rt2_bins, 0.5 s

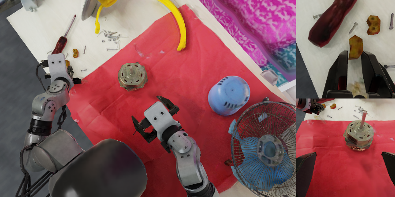R 219 96 173, 5 85 -52, 100 -6 1, 81. L 132 400 17, 42 59 -69, 81 -58 1, 17. Camera 123 -13 949, 15 16 -98, 74 -67 0

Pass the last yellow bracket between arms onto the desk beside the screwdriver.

0 128 128 128 128 128 128 1 128 128 126 128 128 127 255
